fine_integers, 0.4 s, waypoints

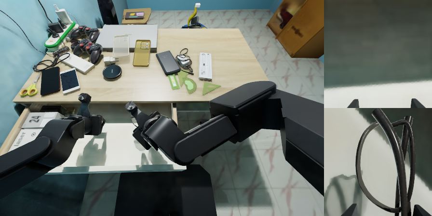R 377 84 0, 39 35 -85, 74 -67 6, 39. L 418 283 -36, 52 -3 -85, -5 -100 0, 37. Base. Camera 220 26 423, 50 0 -87, 1 -100 0
37729,8417,39,-26237,-11838,-7732,3926,41798,28295,-3589,30085,-775,8534,3713,0,0,0

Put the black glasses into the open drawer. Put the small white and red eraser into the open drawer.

37454,8751,-3874,-26229,-11950,-7666,2087,41802,28335,-4912,30077,-763,8483,2138,0,0,-2
